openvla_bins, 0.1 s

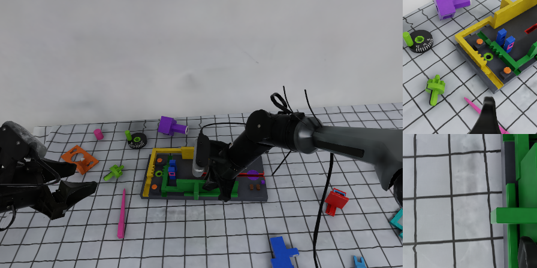R 16 119 598, -47 59 66, 5 -73 68, 8. L -220 80 447, 52 0 86, 77 43 -46, 59. Camera 577, -4 -69 -72

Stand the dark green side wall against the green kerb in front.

130 126 128 128 129 129 0 128 128 128 128 128 128 152
